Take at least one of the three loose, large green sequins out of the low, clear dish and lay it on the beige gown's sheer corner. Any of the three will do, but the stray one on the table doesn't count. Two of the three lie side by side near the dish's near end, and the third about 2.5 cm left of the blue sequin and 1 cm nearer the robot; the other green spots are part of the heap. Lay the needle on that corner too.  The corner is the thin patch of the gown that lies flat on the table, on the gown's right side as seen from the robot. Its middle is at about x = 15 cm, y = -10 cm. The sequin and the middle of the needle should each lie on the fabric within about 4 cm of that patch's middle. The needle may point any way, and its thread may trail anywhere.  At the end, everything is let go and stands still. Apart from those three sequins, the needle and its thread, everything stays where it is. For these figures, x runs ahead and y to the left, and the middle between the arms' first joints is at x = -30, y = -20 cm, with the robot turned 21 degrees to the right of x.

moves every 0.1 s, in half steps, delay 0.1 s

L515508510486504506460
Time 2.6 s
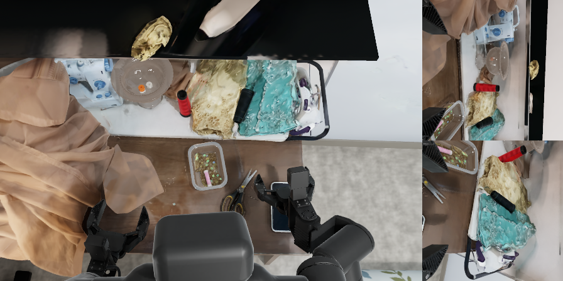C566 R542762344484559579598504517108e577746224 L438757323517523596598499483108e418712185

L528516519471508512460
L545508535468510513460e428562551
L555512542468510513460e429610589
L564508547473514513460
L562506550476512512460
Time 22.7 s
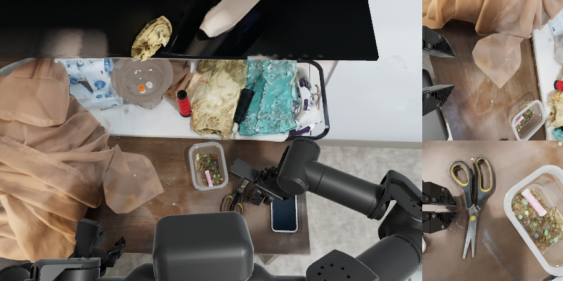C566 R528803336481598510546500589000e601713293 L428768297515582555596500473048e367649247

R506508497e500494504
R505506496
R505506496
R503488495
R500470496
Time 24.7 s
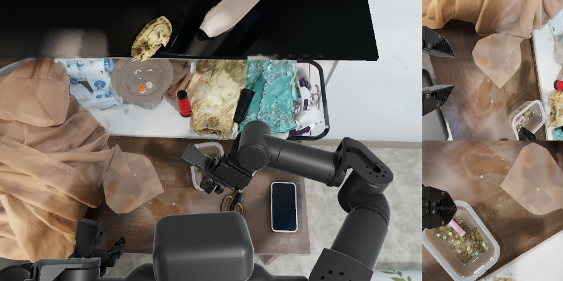C566 R486786341469594516546500589000e578711313 L428768297515582555596500473048e367649247

R456498506
R440500511503500504500
R420498510503498506500
R454498505
R453500503500500504500
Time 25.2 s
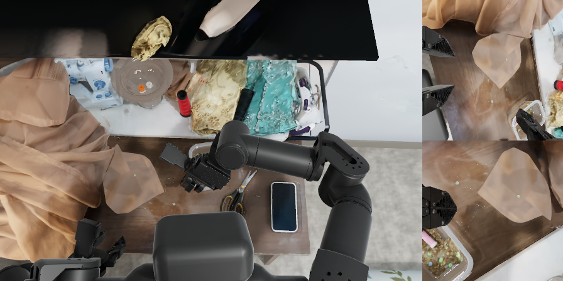C566 R474786343467593517545500589000e568711317 L428768297515582555596500473048e367649247

R439500509502502505500
R420500506502500505500
R451500504
R454500505503500504500
R439500509
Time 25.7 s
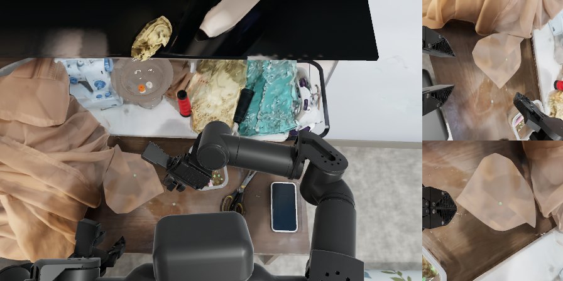C566 R460786345464591520546499589000e556713319 L428768297515582555596500473048e367649247

R426500504502498505500
R427508507503498508500
R429514510503500506500
R444514503
R453522500502500505500
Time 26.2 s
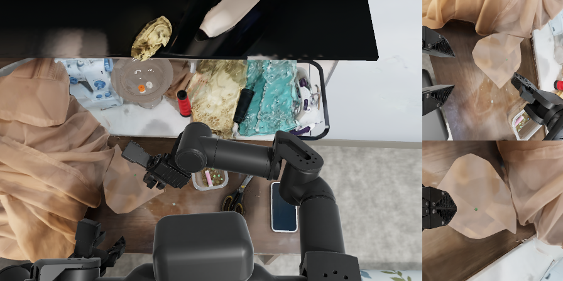C566 R443789347460589521545500589000e545714319 L428768297515582555596500473048e367649247

R459528505503500508500
R468528497
R474524498501500503500
R478522500502500505500
R483520498
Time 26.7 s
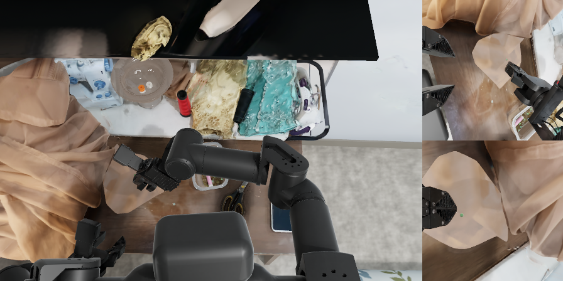C566 R435795349455586523545500589000e539717318 L428768297515582555596500473048e367649247

R488516498
R489508499501500503500
R490508497
R493510496
R492510498501500503500
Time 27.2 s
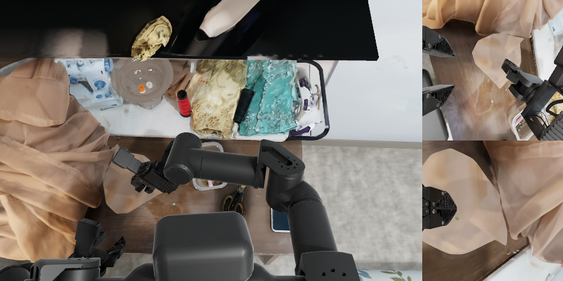C566 R434799349454586523545500589000e538718316 L428768297515582555596500473048e367649247

R489510499
R493512496
R495506497
R495500497
R496498498
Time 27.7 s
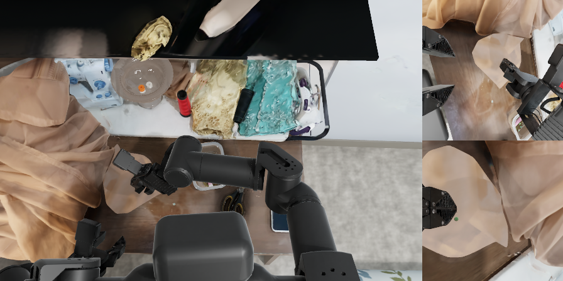C566 R433801349453585524545500589000e537719316 L428768297515582555596500473048e367649247

R496498498
R496498498
R496498498
R496498498
hold
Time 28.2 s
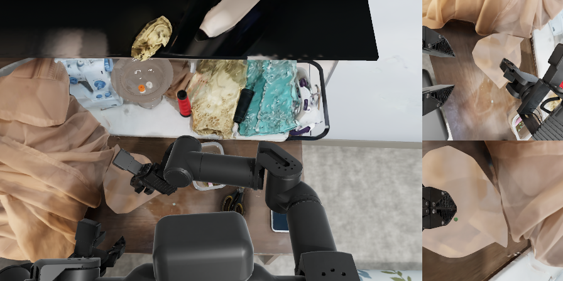C566 R432801349453585524545500589000e537719316 L428768297515582555596500473048e367649247

hold
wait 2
R500500500502500501515
R500500500502500501515
R502502501500500500512
R503502504500502500505
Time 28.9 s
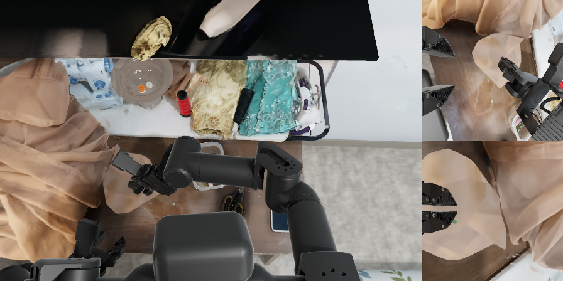C566 R432800348453585524545500589013e537719316 L428768297515582555596500473048e367649247

hold
hold
hold
R513474493
R525452486
R542426479500500500534
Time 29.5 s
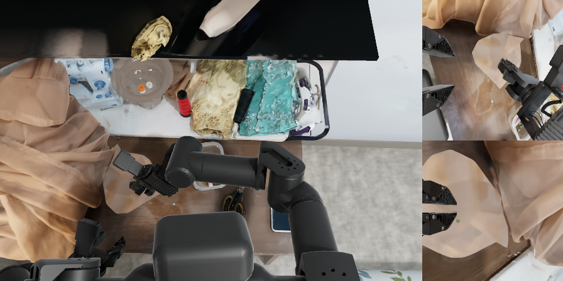C566 R435797347453585524546500589014e541718317 L428768297515582555596500473048e367649247

R557408473502500501534
R534438486501498503525
R510478498501498503509
hold
hold
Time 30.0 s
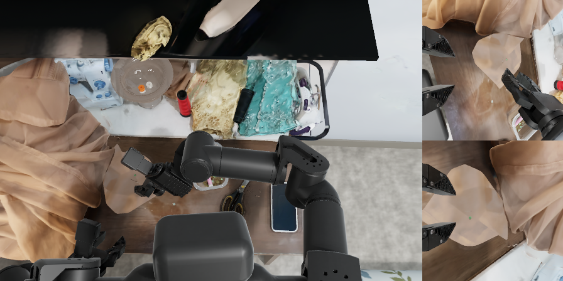C566 R442785343453585524545500589047e550716318 L428768297515582555596500473048e367649247

hold
hold
hold
hold
hold
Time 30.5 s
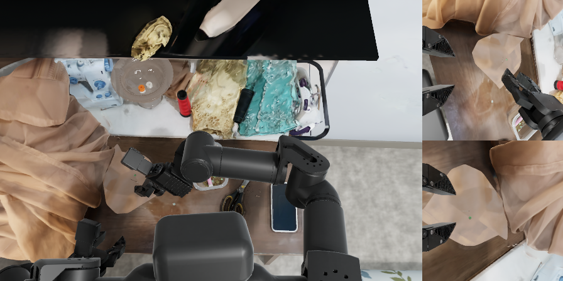C566 R442785343452585524545500589047e550716318 L428768297515582555596500473048e367649247

hold
hold
hold
hold
hold
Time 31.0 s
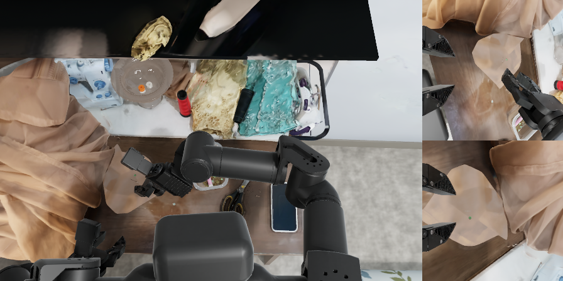C566 R442785343452585524545500589047e550716318 L428768297515582555596500473048e367649247

hold
hold
hold
hold
hold
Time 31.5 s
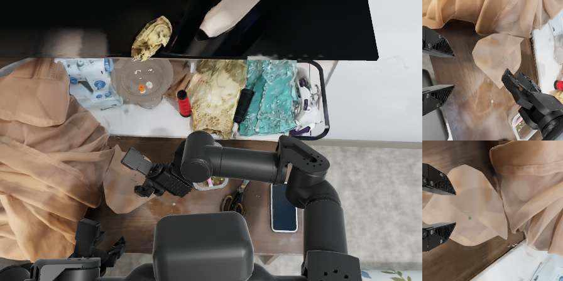C566 R442785343452585524545500589047e550716318 L428768297515582555596500473048e367649247

done
